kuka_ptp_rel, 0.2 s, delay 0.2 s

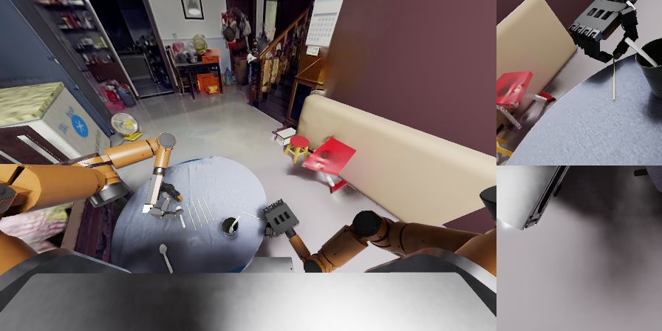R joints 129 -91 -39 55 -38 -95 -50, 441 -129 3, 12 1 -99, -97 19 -12, 9, tips -96 -84 138, -82 -91 131, -54 -103 133, -37 -90 43, -19 -109 35. L joints -127 -67 126 -60 99 -128 13, 428 322 202, 19 -70 -69, -97 -26 0, 42, tips -97 76 148, -97 118 152, -74 135 147, -37 91 42, -18 109 35. Torso joints 436. Base. Camera 95 -1 805, 71 0 -71, 0 -100 0

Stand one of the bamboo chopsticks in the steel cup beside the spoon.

R: PTP_REL {A1 -0.06, A2 0.35, A3 0.02, A4 0.42, A5 -0.22, A6 -0.23, A7 -0.04}
R: GRIP(8.3)
L: GRIP(41.4)
